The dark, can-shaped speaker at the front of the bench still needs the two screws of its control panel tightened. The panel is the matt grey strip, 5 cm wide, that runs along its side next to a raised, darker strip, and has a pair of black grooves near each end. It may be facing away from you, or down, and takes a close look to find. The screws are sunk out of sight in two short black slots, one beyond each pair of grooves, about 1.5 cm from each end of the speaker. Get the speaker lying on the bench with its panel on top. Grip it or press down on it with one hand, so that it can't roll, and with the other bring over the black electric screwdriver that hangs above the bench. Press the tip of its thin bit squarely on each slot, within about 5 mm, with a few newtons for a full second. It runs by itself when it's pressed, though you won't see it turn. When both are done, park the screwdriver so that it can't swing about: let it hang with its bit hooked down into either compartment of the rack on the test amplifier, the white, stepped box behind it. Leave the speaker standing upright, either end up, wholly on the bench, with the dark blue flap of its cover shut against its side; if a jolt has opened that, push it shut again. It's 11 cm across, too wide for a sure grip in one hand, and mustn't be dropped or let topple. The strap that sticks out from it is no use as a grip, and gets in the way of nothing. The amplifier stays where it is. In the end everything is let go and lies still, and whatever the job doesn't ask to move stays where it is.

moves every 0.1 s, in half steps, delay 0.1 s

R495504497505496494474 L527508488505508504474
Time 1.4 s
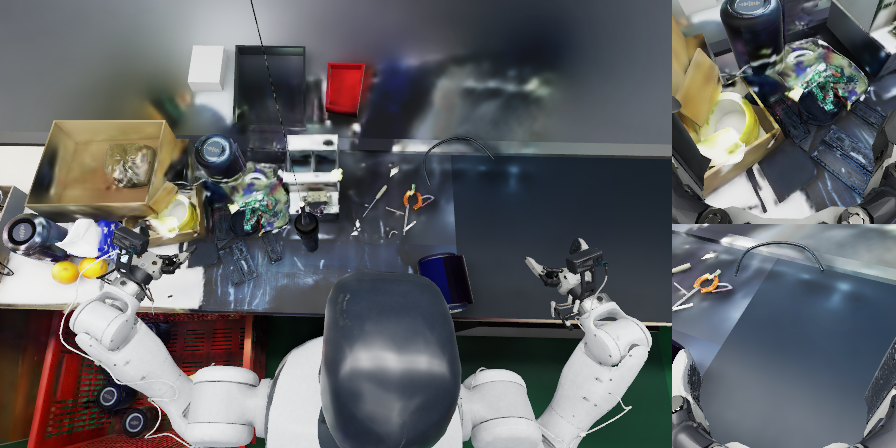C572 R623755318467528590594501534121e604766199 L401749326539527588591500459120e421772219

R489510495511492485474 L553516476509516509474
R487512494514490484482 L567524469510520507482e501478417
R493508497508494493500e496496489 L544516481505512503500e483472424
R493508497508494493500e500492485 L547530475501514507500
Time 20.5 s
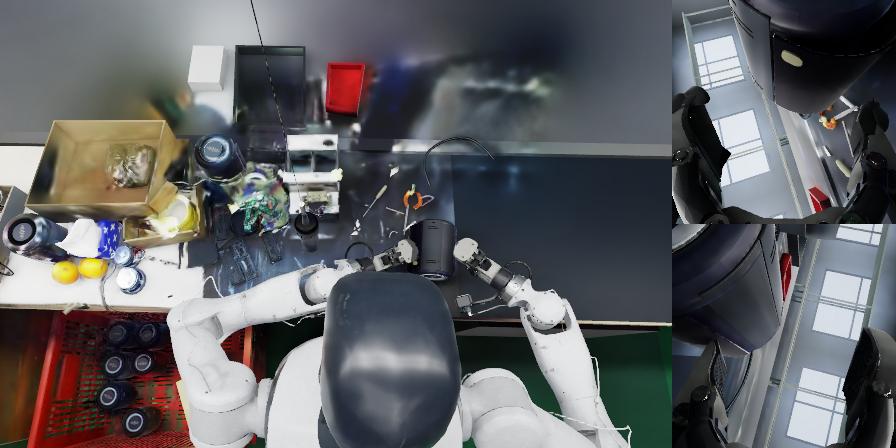C572 R572773320427524564475403508083e627744202 L544782319587527540472596497089e414758268

R523494507483500508460 L458492472488492492500
R532492506474500514460 L445488472479488484500
R525492507483500508460 L459494479485492489500
R523494507482500509466 L464494477482494487500
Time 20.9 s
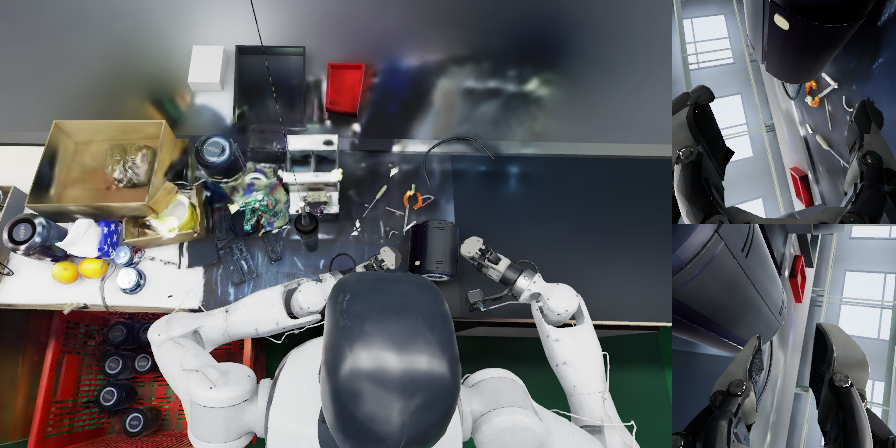C572 R576772321425527561482404520035e629742204 L535780314586526544477597488086e406757261

R527492504473500516482 L455486474474494479500
R524490509470502517500 L443490471471492478500
R510490507471500515500 L441490470469490477500
R501492503471500515500 L442490469469490477500
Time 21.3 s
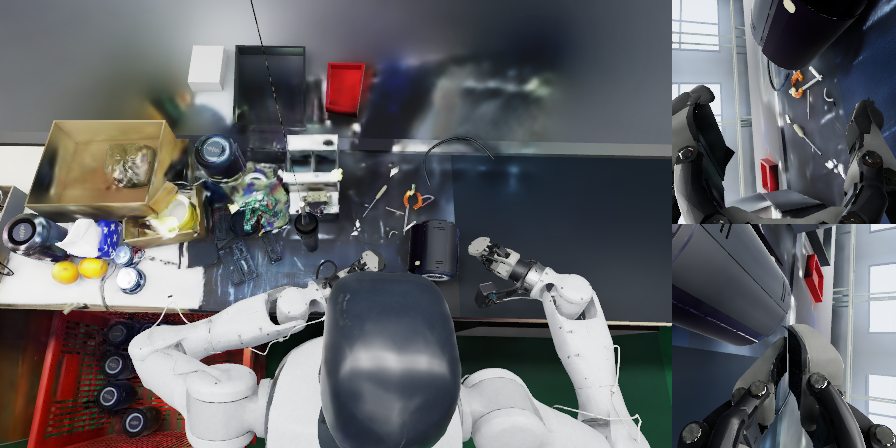C572 R581770322423530556493408540000e632739208 L525778309587521545493595468086e397753252

R499496502470500517500 L442492469469492477500
R496498503469500519500 L444492469469492477500
R496498503468500516500 L443492471470490479500
R495498502468500516500 L444490469470492479500
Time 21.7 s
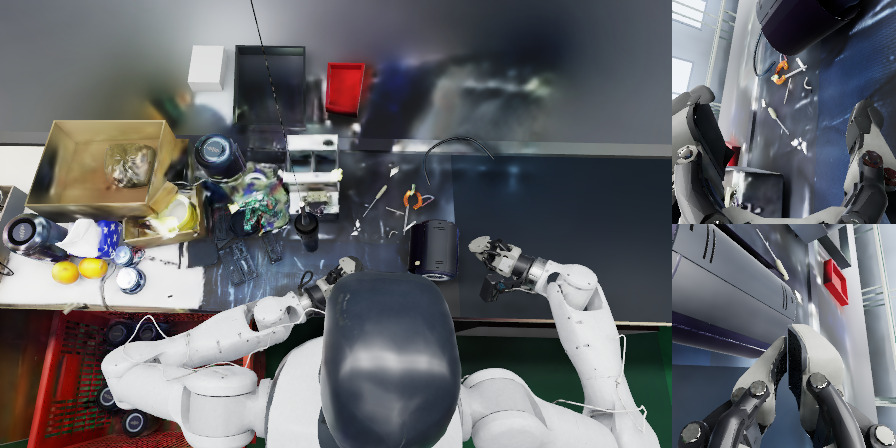C572 R580769322418531549505420559000e634736212 L513776303587517547512584448086e388744243

R495498502470500517500 L442490469471492478500
R495500502470500517500 L442490473471490478500e470442466
R494498504468500516500e518462533 L444492474468492479500e472440469
R489498504468500516500e520452538 L446488479468492479500
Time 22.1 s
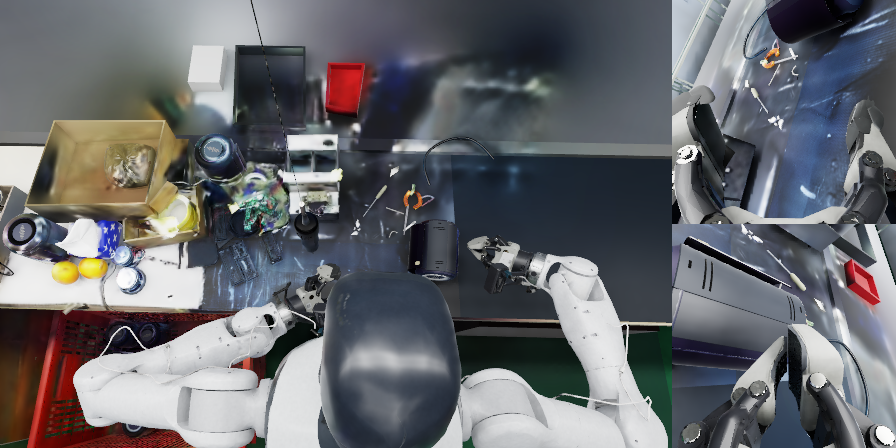C572 R578768322415530543514434574000e636734216 L503774299586513549527570434086e381734237

R486504502467500513500 L445488485470490479500
R479508501466500515500 L445482494470492479500
R476506504468500516500 L444480502467492480500
R476510504469500514500e500506529 L443474518467492485500
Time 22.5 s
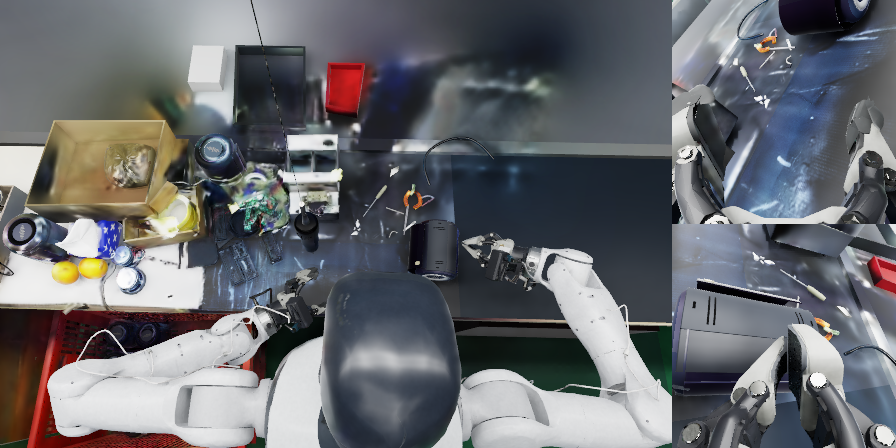C572 R574768322410527535522458588000e639725225 L490771297585511552543544421086e377719235

R476506504472500513500 L446470526467494489500
R483496508486500511500 L466476522483496494500
R485496508486500511500 L470474526485496495500
R484502506480502510500e497512516 L468472531477496492500
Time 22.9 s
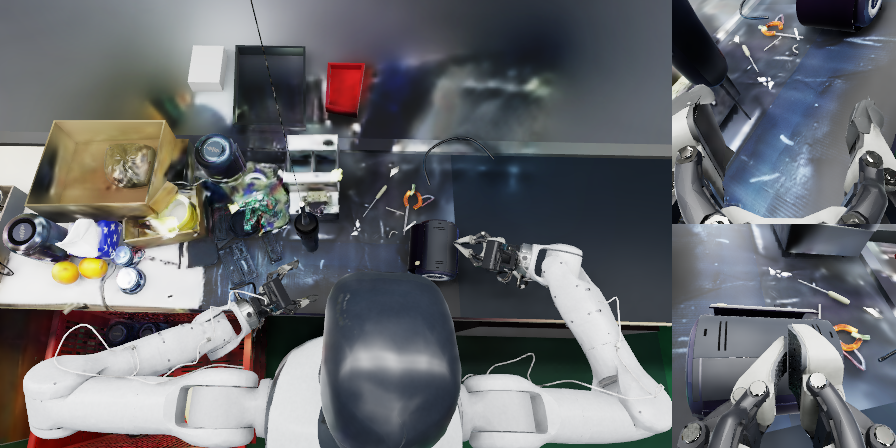C572 R570769322408525530524476594000e638729228 L480766301583515554550524417086e376704237

R482500505482502511500e499502517 L466468535481496493500
R494502504491500505500 L479480521491498496500
R496502505491500505500 L483486517493498497500
R494502504491500505500 L483486517489498495500
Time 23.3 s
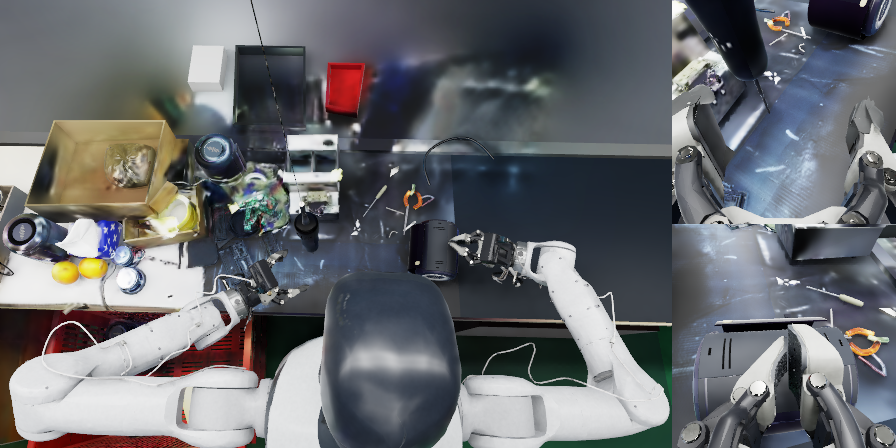C572 R567769323407522528526488596000e638731230 L475762306582518554553511416086e376696237

R492502503491500505500e501492512 L483484518491498496500
R495502502491500505500e503486512 L486486516495498497500
R499502502495500502500 L490490513495498497500
R499502502495500502500 L491490509
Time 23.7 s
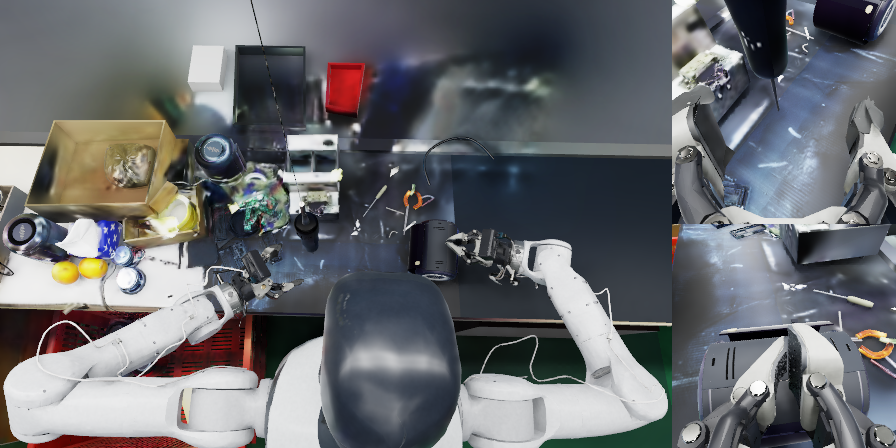C572 R565769323406520526526495596000e638731232 L472760309582519554554505416086e377692237

R497502501 L491492509496498498500
R496502503495502502500 L493492510495498497500
R496502503 L493492510495500497500
R497502501496500503500e503488508 L494492508
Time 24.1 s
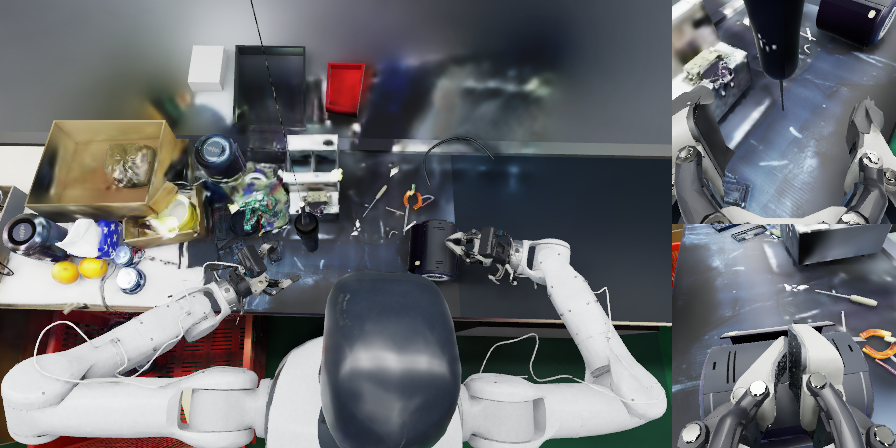C572 R564769323406520526526499596000e638731233 L470759311582520554555500417086e377690236

Re503488508 L496496505
R505500503
R505500504
R504500502
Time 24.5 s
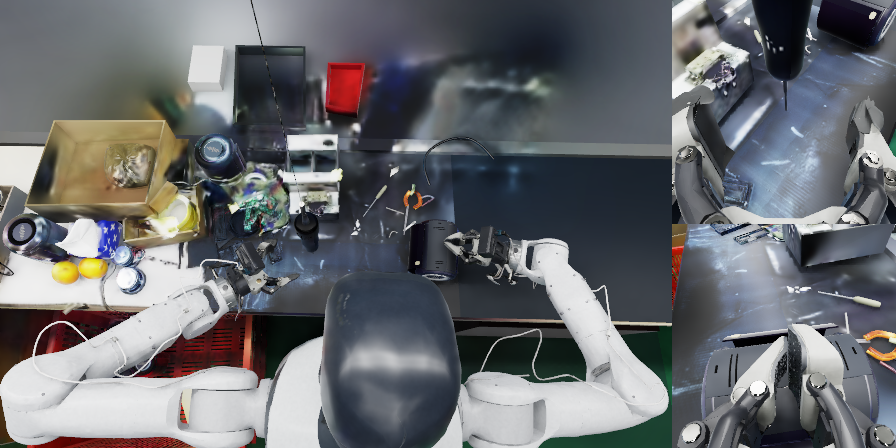C572 R564769323405519526526500597000e638730234 L469758311582521554555499416086e377690236

hold
hold
hold
hold
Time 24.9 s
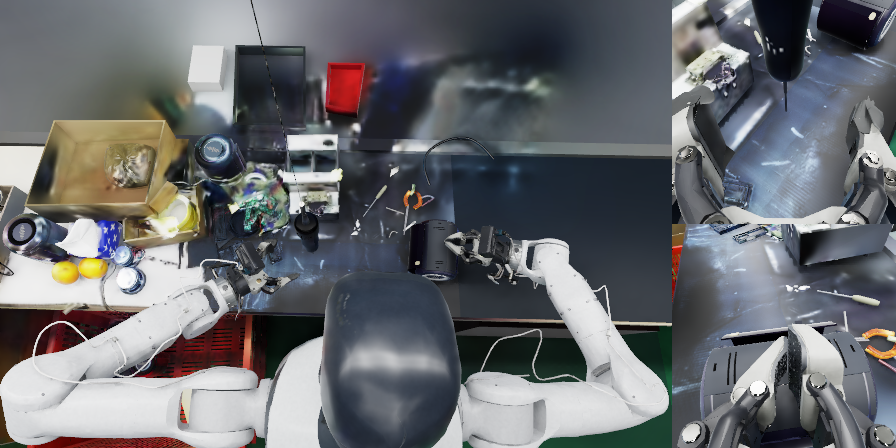C572 R564769323405519526526501596000e638730234 L469758311582520554555499416086e377691236

R502502501 L526498516498498499481
R503504499 L547498531498498499481
R503506499 L557488533502500496487
R501506498 L536488521
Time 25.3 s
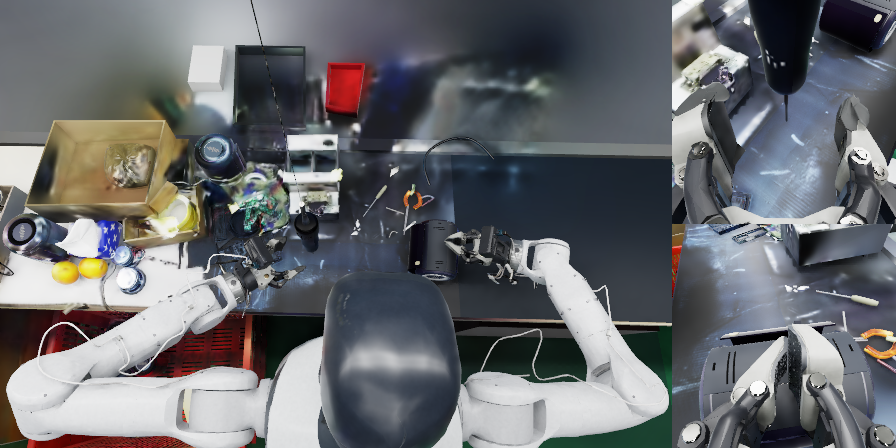C572 R564769323405519526526500596000e638730234 L475759315581522554556499417068e376697237

R503506499 L526492519
R504506497e503488504 L528496520
R504508497e503486504 L528494520
R504506500 L518494513
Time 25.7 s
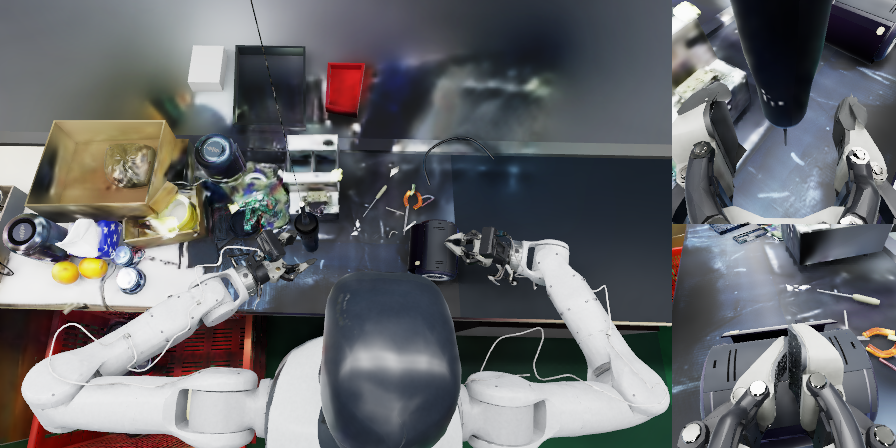C572 R565770323405519526526501596000e638729234 L481758319581521554556498417067e376708238

R504502502 L515496511
R503502499 L515496511
R503504499 L515496511
R503504499 L513496510
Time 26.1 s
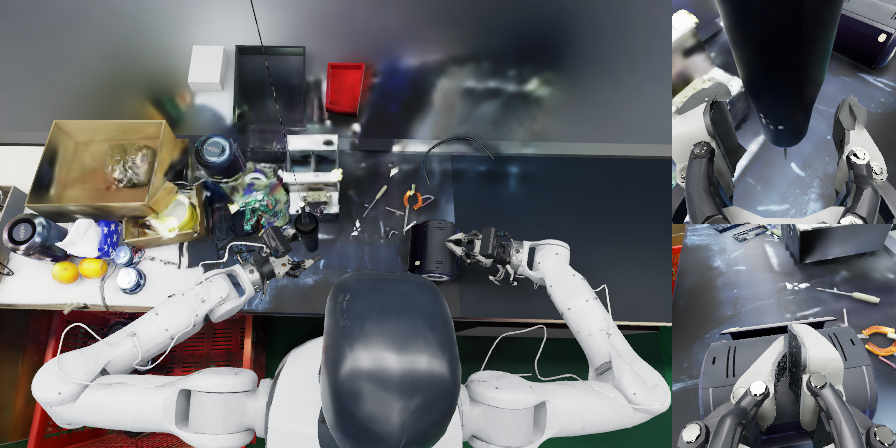C572 R565771323405519526526500596000e638728234 L484758321582521554556498417067e376714238

R503504499 L514496509
R501504498 L512496508
R503504499 L511496510
L507498508
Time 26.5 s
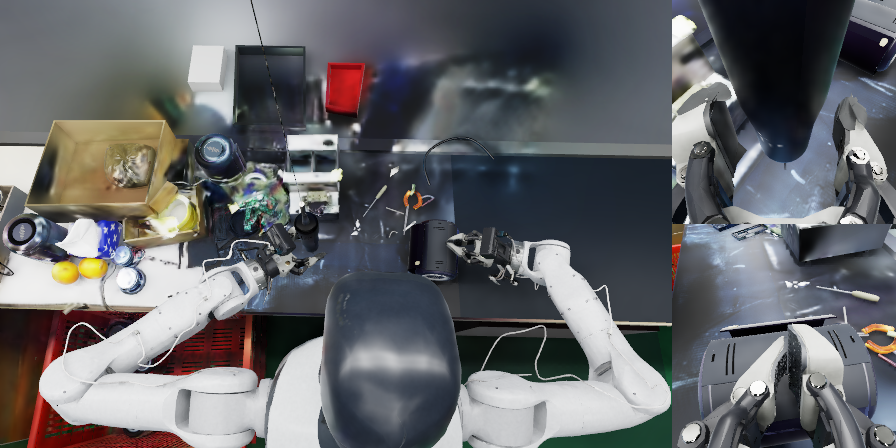C572 R566771323405519526526500596000e638728234 L486758322582521554556498417067e377718239

Re503488504 L505496504
Re503488504
hold
hold
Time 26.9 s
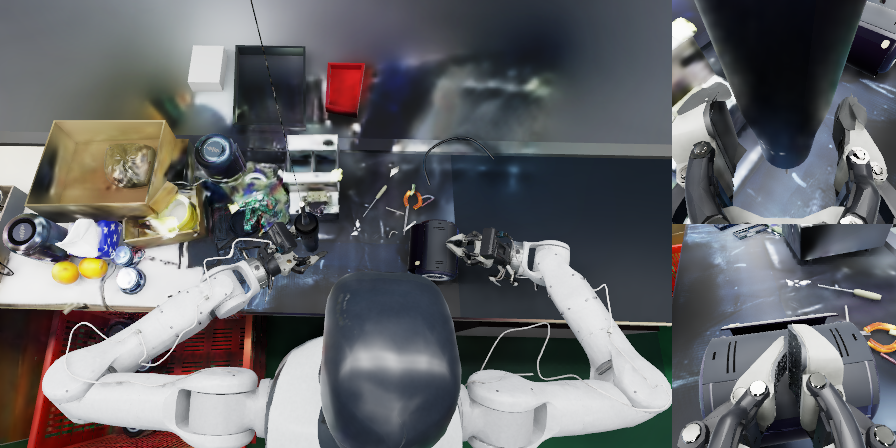C572 R566771323405519526526501596000e638727235 L486758323582521554556499417067e377719240

hold
hold
R500504500 L500500500500500500460
R500506500 L500500500500500500460
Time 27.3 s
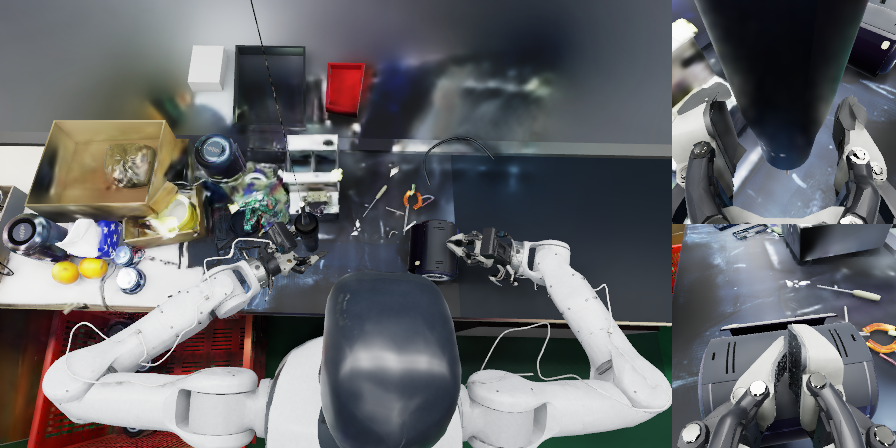C572 R566772323405519526526501596000e638727235 L486758323581520554556499417061e377719240

R500508500 L500500500500500500460
R498508499 L500500500500500500464
R498508499 L501500498500500500466
R498508499 L501500498500500500466
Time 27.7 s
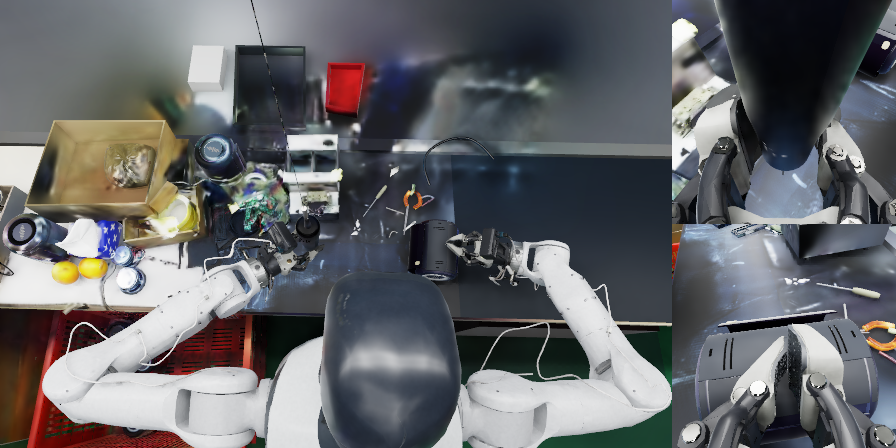C572 R566773323405519526526500596000e638728235 L486758323581520554556499417035e377719240

R498512499 L501500498500500500467
R499514497
R500500500500500500500 L500500500
hold
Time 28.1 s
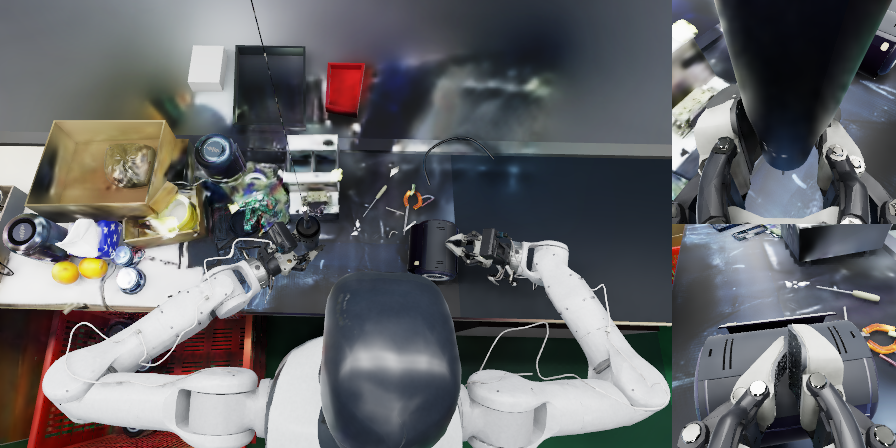C572 R565772323405518526526500596000e638728236 L487758323581520554556499417035e377719240

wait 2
R500504500
R498506499
R498504499
R500504500
R500504500
R500504500
R500504500
R500504500
R500504500
R500504500
R500504500 L536472503
R501504498 L569444508
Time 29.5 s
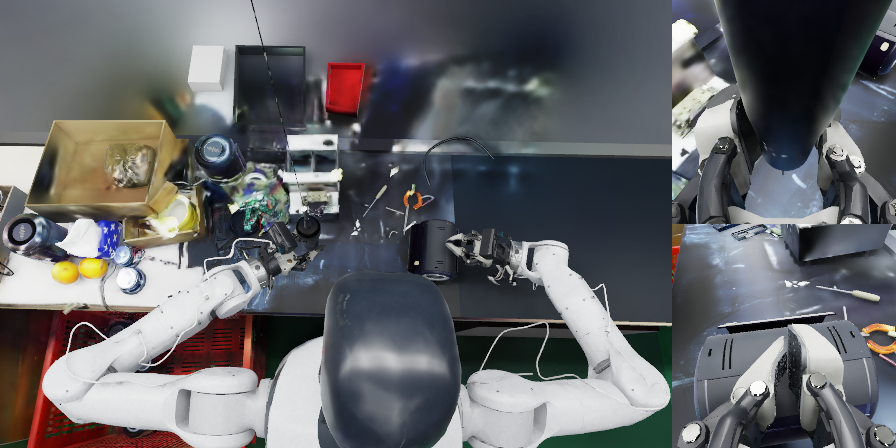C572 R565772323405518526526500596000e638728236 L487758323581522555556499417035e378721240

R501504498 L584430508504502495490
R500504500 L575442510504502495490
R500504500 L564458510
R501504498 L567470512500508496490
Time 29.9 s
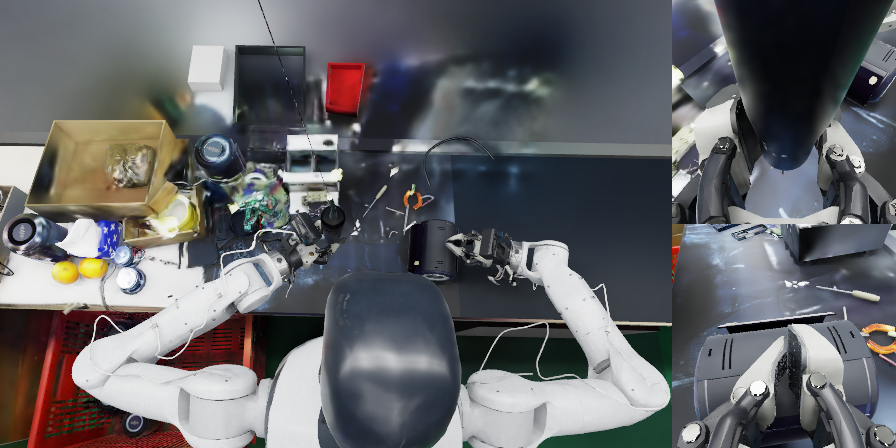C572 R565772323405518526526500596000e638728236 L501748325581522555556498417035e383734247

R501504498 L574478517500514496490
R500504500 L570486520497516496490e561560555
R500504500 L569490521497516496490e562552551
R501504498 L570494526498514495490
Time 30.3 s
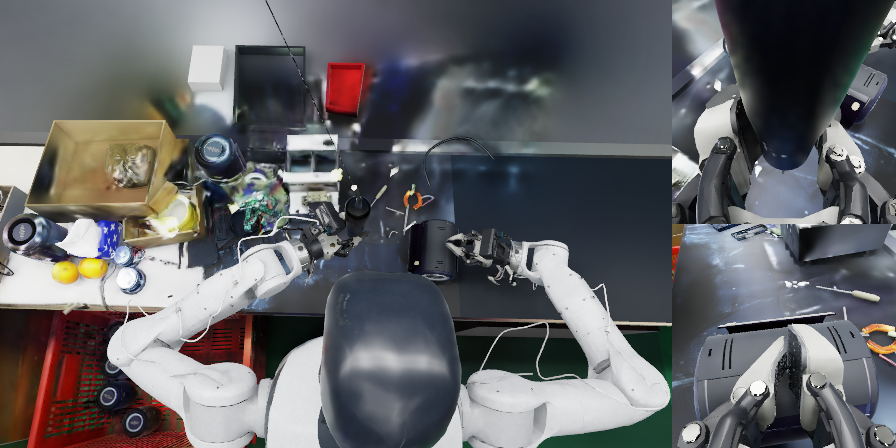C572 R565772323405518526526500596000e638728236 L515745328586521547549496413035e394746258

R501504498 L571498528498514495490
R500504500 L572502525497514496490
R500504500 L572502525497514496490
R501504498 L573504523497516496490
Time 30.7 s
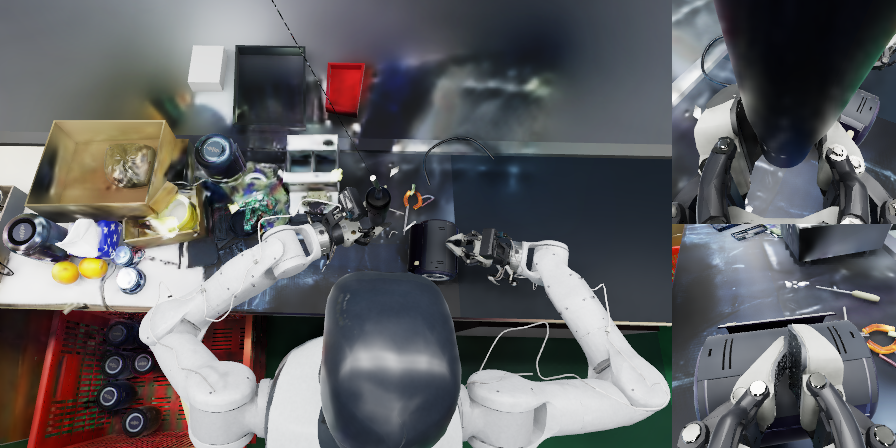C572 R565772323405518526526500596000e638728236 L528744333591519538540493409035e406752268

R501504498 L572504525497516496490
R500504500 L572504525496516498490e573512543
R500504500 L573504523496516498490e576508540
R501504498 L573504523497514496490
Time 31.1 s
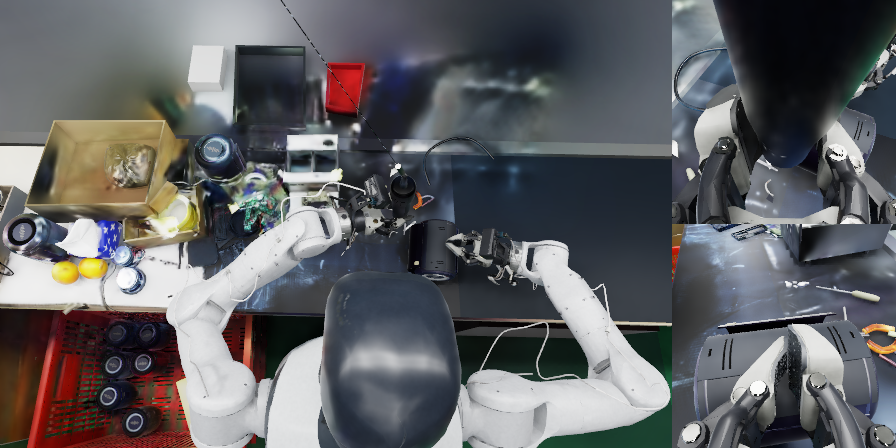C572 R565772323405518526526500596000e638728236 L543745338595517527529490405035e419754277

R501504498 L569506521497512496490
R501504498 L564510514496510498490
R500504500 L552512507498506499490
R500504500 L542512500
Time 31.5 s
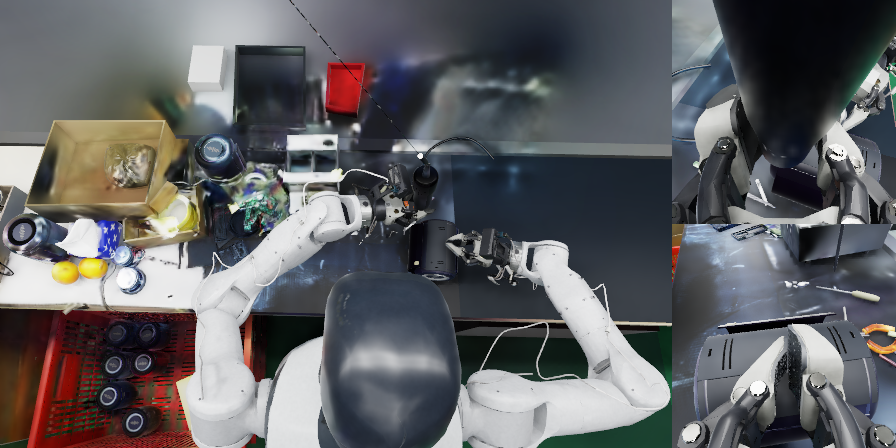C572 R565772323405518526526500596000e638728236 L555746341597515519521487403035e431754283

R501504498 L535514496
R501504498 L521508497
R501504498 L517508497
R500504500 L519508498
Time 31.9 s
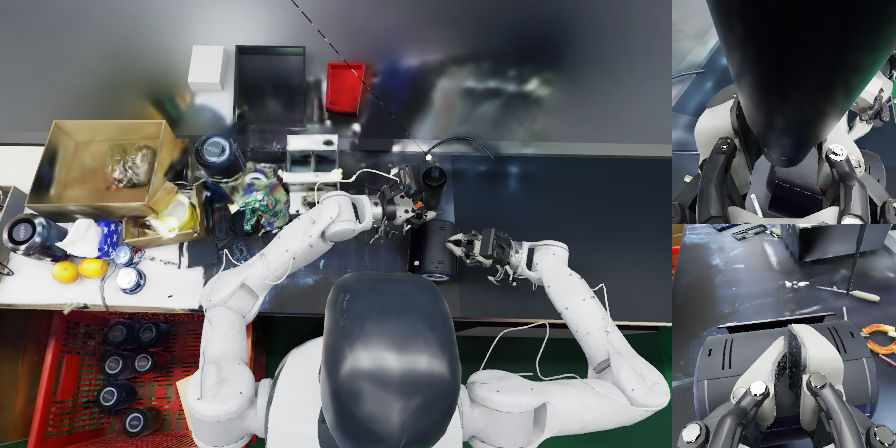C572 R565772323405518526526500596000e638728236 L561747341597515519521487403034e436754284

R500504500 L520510494
R501504498 L518508495
R501504498 L515508496
R501504498 L515508496
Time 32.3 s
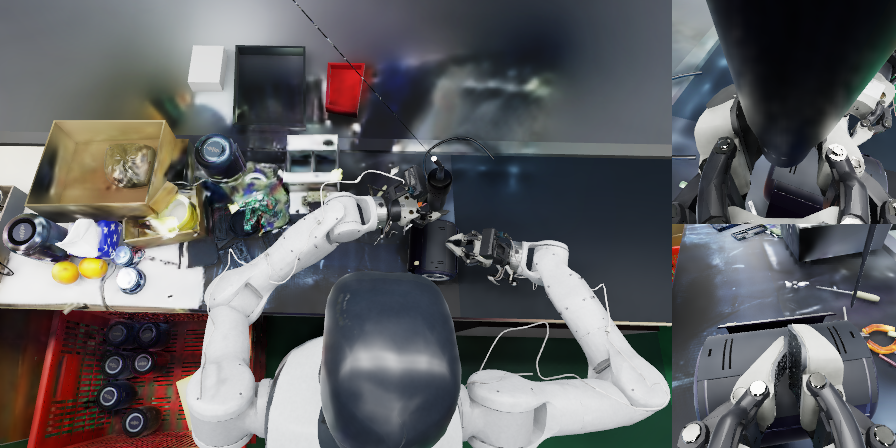C572 R565772323405518526526500596000e638728236 L564748341597515519521487403034e438754285

R501504498 L515508496
R501504498 L512508497
R501504498 L508506497e511506496
R501504498 L505504498e509506495
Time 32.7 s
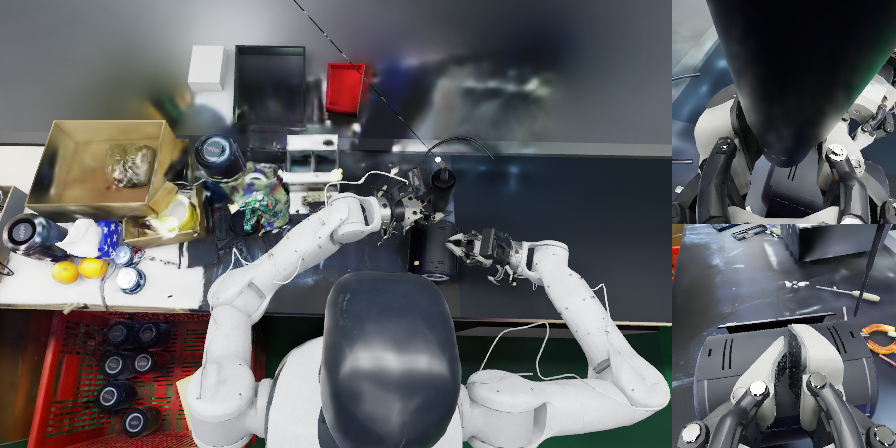C572 R565772323405518526526500596000e638728236 L566749341597515519521487403034e440754285

R501504498 L504502497
R501504498
R501504498 L501504498
R501504498 L501504498
R501504498
R501504498
R501504498
R501504498
R501504498 L503504499
R501504498 L505508498
R501504498 L507508499
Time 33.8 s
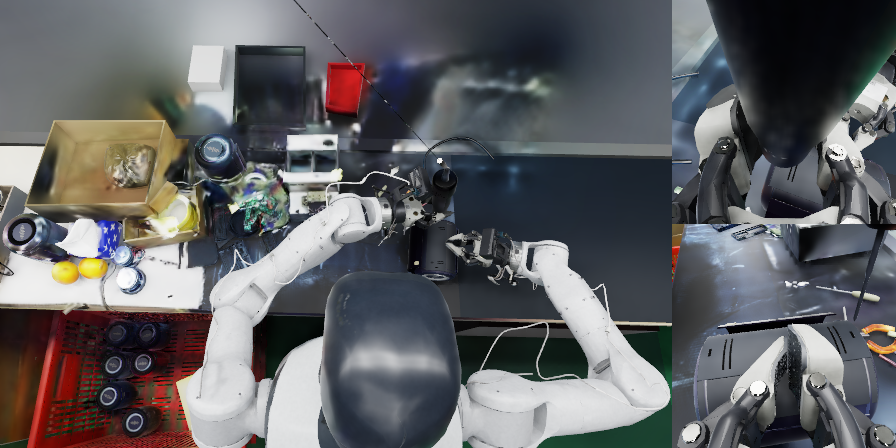C572 R565772323405518526526500596000e638728236 L566750341597515519521487403034e441755284

R501504498 L507508499
R501504498 L504508500
R500504500 L503508499
R500504500 L500508500
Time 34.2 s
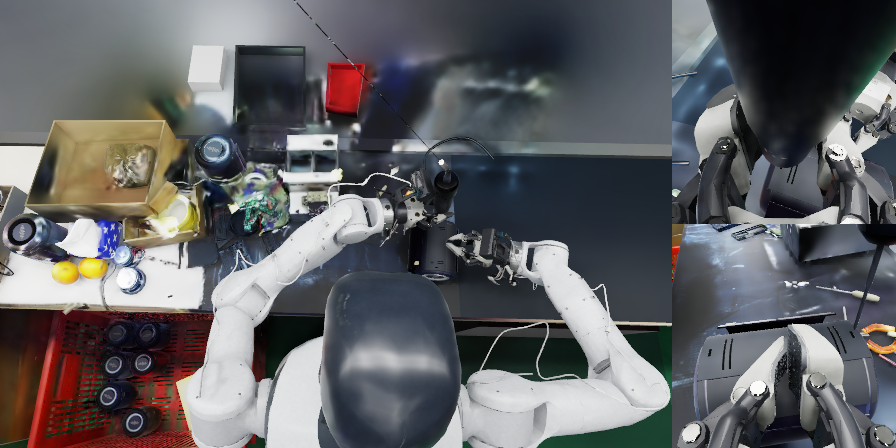C572 R565772323405518526526500596000e638728236 L567751341597515519521487403034e442755284

R501504498 L500508500
R501504498 L500510500
R500504500 L500510500
R500504500 L501510498
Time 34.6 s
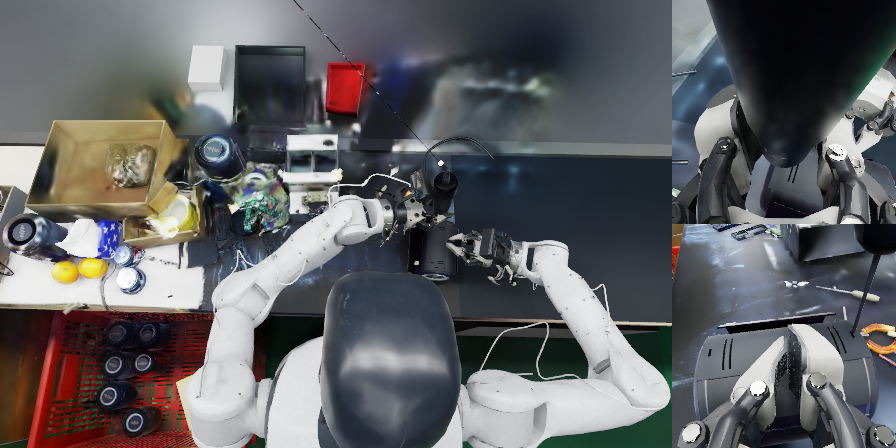C572 R565772323405518526526500596000e638728236 L567752341597515518520487403034e442755284

R501504498 L500500500
R500504500
R498504499
R498504499
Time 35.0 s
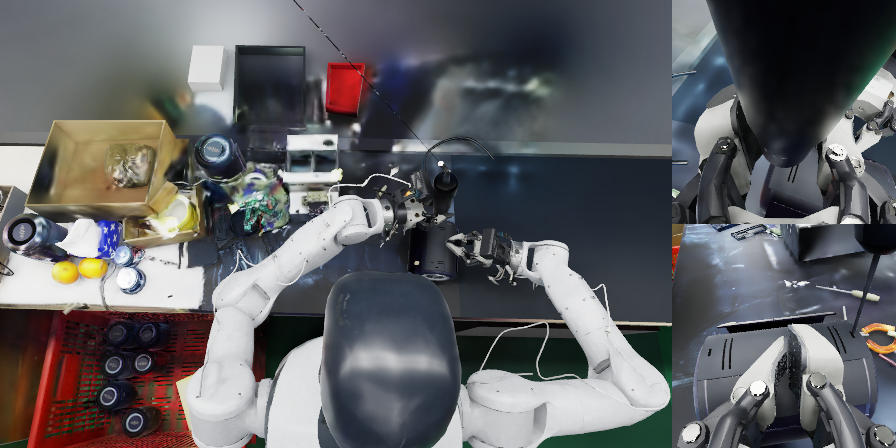C572 R566772323405518526526500596000e638728236 L567752341597515518520487403034e442755284

R500504500 L500506500
R500504500 L500512500
R498504499 L500512500
R498504499 L500510500
R498504499 L500510500
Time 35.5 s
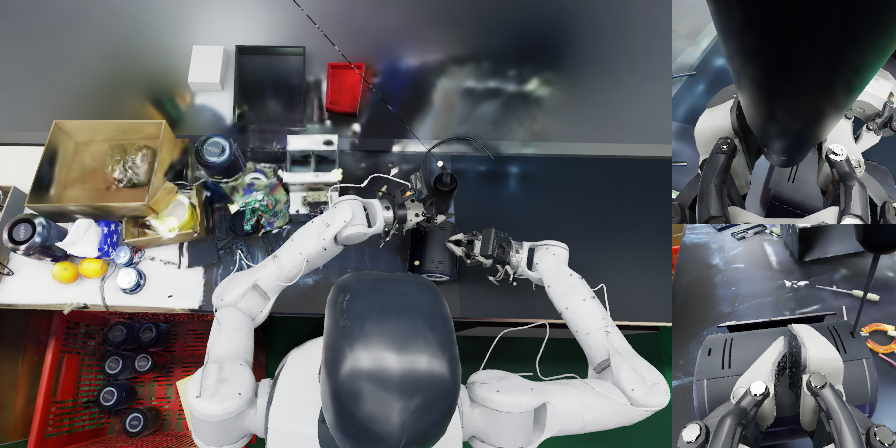C572 R566772323405518526526500596000e638728236 L567752341597514518520488403034e442755284

R498504499 L500510500
R498504499 L500510500
R498504499 L500510500
R498504499 L500510500
R498504499 L500510500
R498504499 L500510500
R498504499 L500510500
R498504499 L500510500
R498504499 L498510499
R498504499 L498510499
R498504499 L500510500
R498504499 L500510500
R498504499 L498510499
R498504499 L498510499
R498504499 L500510500
R498504499 L500510500
R498504499 L498510499
R498504499 L498510499
R498504499 L494496499
R498504499 L489480499
R498504499 L465474486
R498504499 L446470475
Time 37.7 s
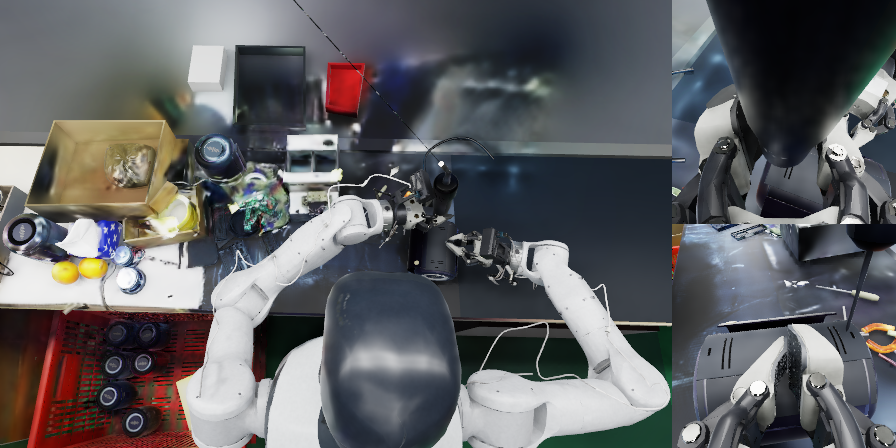C572 R566773323405518526526500596000e638728236 L566751339597516518520487403034e440755283

R498504499 L454480476
R499504497 L470490460
R499504497 L477492441
R498504499 L480494440
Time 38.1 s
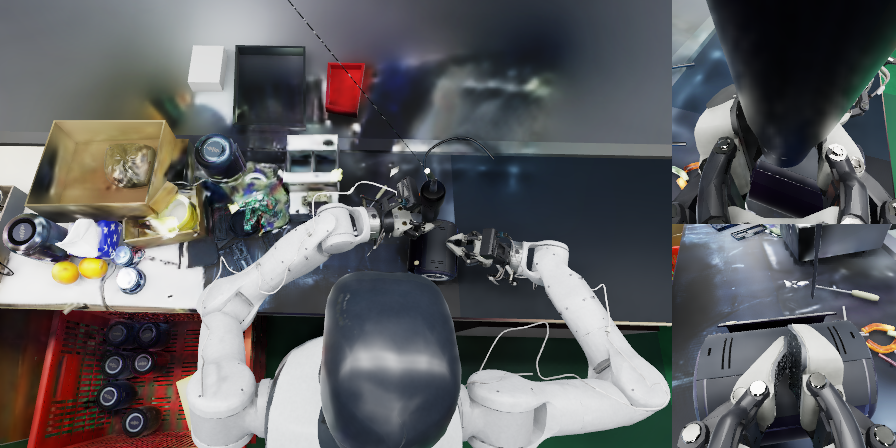C572 R566772323405518526526500596000e638728236 L558748333597516519521487403034e433757280

R498504499 L492498437e485526462
R499504497 L498500437e492528461
R499504497 L502498439
R499504497 L510498456
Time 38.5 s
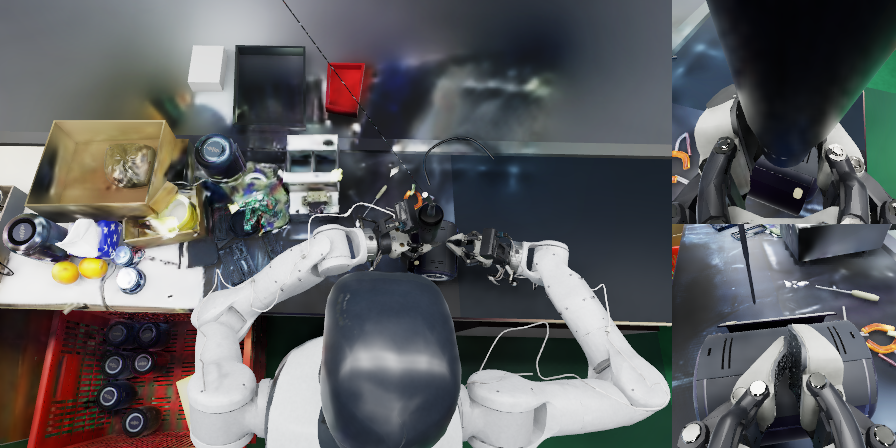C572 R566772323405518526527500596000e638728236 L557748320597516519521487403034e429762273

R499504497 L516506466
R499504497 L517504473
R499504497 L515500476
R499504497 L514500484
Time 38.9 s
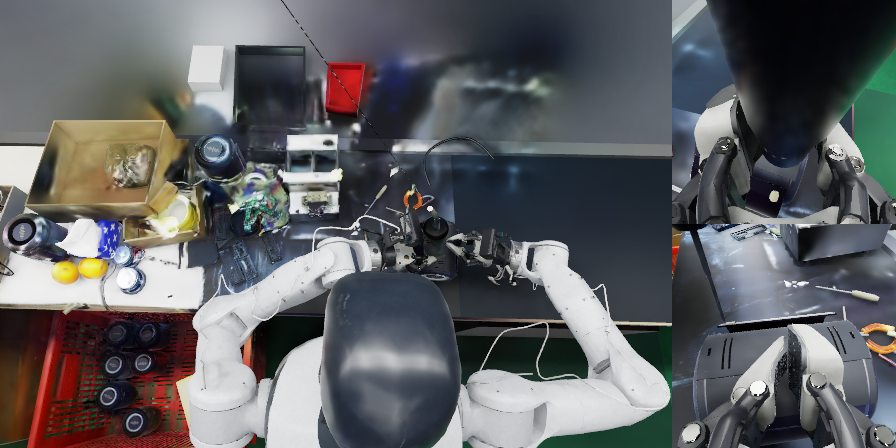C572 R565772323405518526527500596000e638728236 L559749314597516519521487403034e430764271

R499504497 L513500486
R501504498 L512500488
R501504498 L510500489
R499504497 L510500489
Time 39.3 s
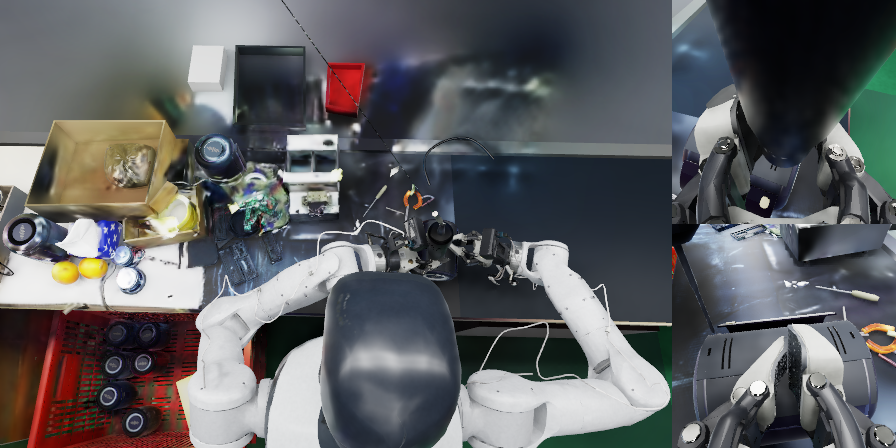C572 R565772323405518526527500596000e638728236 L562750312597516519521487403034e431764270

R499504497 L510500489
R499504497 L508498493
R499504497 L504498495
R499504497
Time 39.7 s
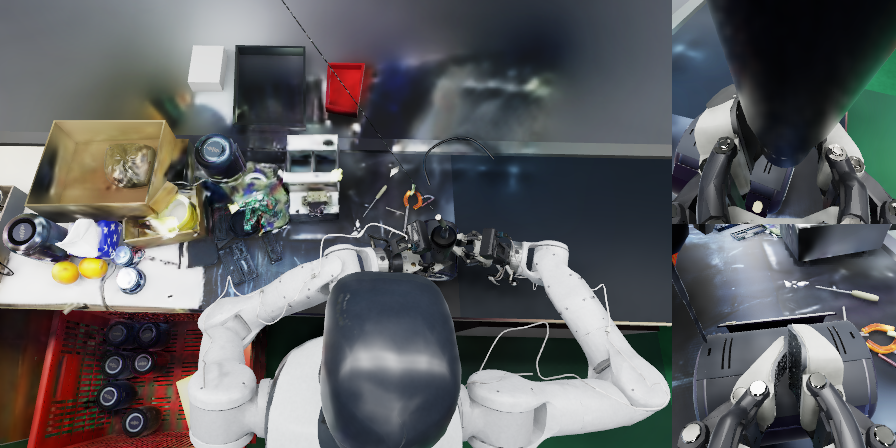C572 R565772323405518526527500596000e638728236 L563750310597516518521487403034e432765270

R499504497
R499504497
R499504497
R499504497
R499504497
R499504497
R499504497 L500502500
R499504497 L500506500498498499490
R499504497 L500510500
R499504497 L500510500
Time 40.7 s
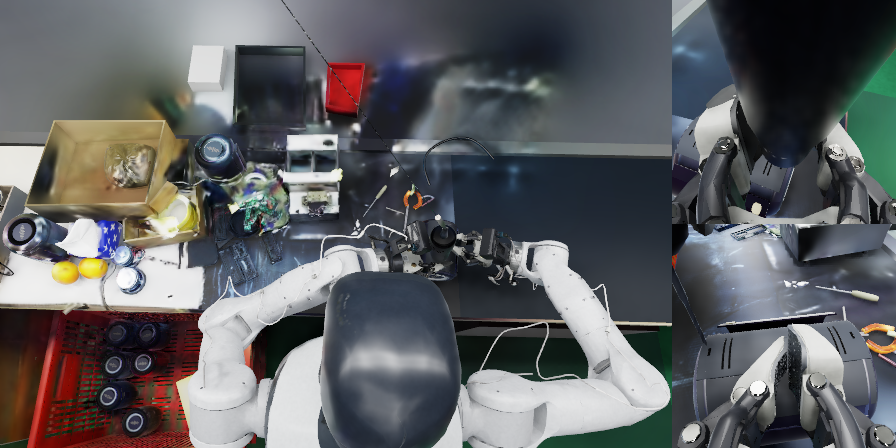C572 R565772323405518526527500596000e638728236 L563750310597515519521487403034e432765270

R499504497 L500510500
R499504497 L499510502
R499504497 L498512499
R499504497 L497512501
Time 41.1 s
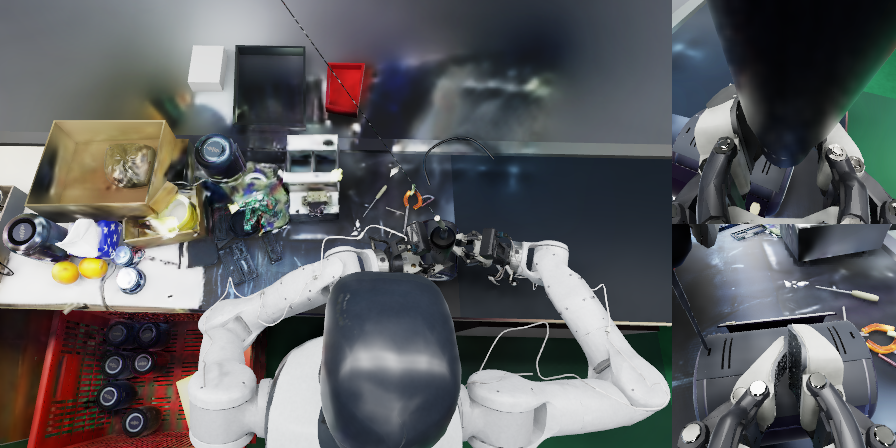C572 R565772323405518526527500596000e638728236 L563752310597515519521486403034e432766269

R499504497 L497512501
R499504497 L497512501
R499504497 L500500500
R499504497 L500500500500500500490
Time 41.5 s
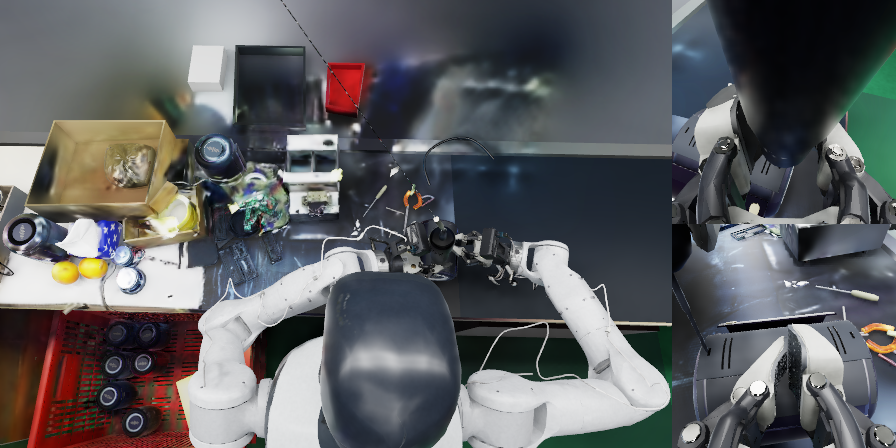C572 R566772323405518526527500596000e638728236 L564752310597514519521486403034e432766269

R499504497
R499504497
R499504497 L499508502
R499504497 L499514502
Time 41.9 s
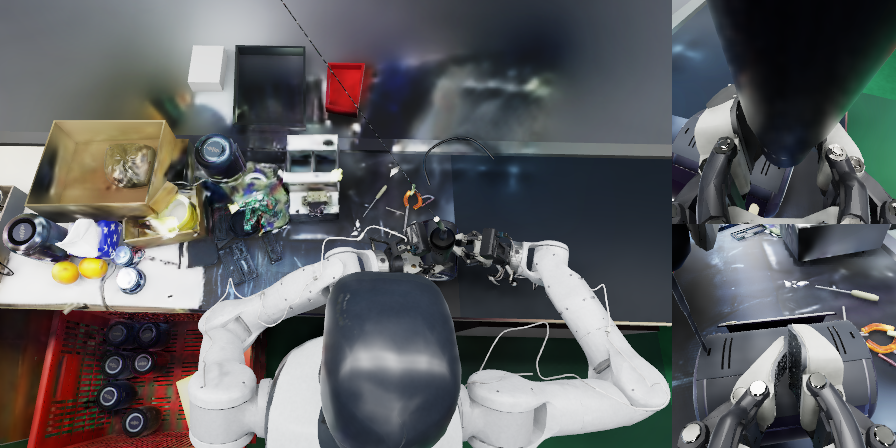C572 R566772323405518526527500596000e638728236 L564752310597514519521486403034e432766269

R499504497 L498512499
R498504499 L498512499
R498504499 L498512499
R499504497 L498512499
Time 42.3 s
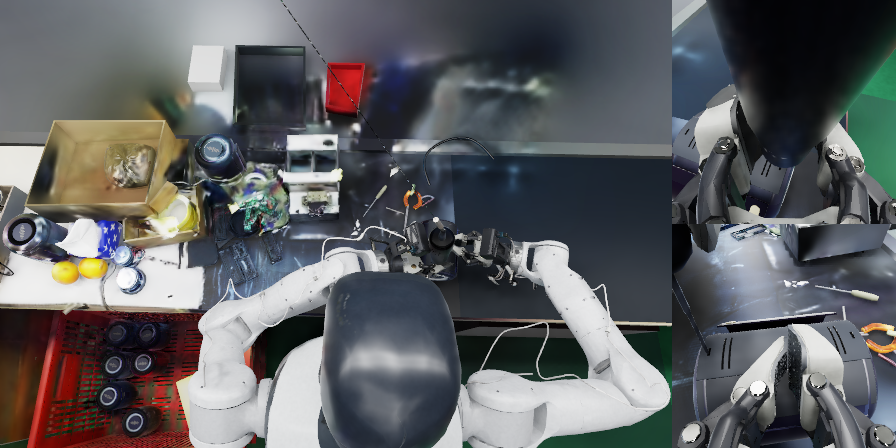C572 R566773323405518526527500596000e638728236 L564752310597513519521487403034e432766268

R499504497 L498512499
R498504499 L498512499
R498504499 L498512499
R499504497 L498512499
R499504497 L498512499
R498504499 L498512499
R498504499 L498512499
R499504497 L498512499
R499504497 L498512499
R498504499 L498512499
R498504499 L498512499
R499504497 L498512499
R499504497 L498512499
R498504499 L498512499
R498504499 L498512499
R499504497 L498512499
R499504497 L498512499
R498504499 L490490502
R498504499 L483470503
R499504497 L451450524499490502490
R499504497 L424436544499478502490
R499504497 L423442548499478502490
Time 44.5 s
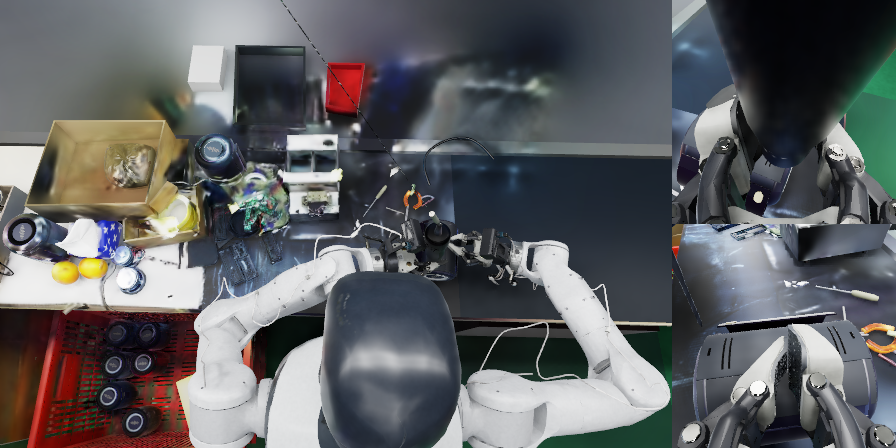C572 R566772323405518526527500596000e638728236 L558747312596516523525485404034e429765269

R499504497 L435450536500482500490
R499504497 L440458534500482500490e479498488
R499504497 L460470523500490500490e490502489
R499504497 L460474525500490500490
